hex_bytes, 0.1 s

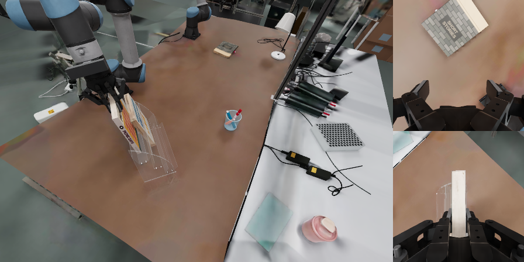R -238 429 416, 25 93 -26, -92 14 -36, 17. L 294 547 1755, -3 100 1, -93 -3 -36, 85. Camera 856, 5 79 61, 100 -7 0

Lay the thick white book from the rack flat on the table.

8297E9779800800800FFF800800800800800800002
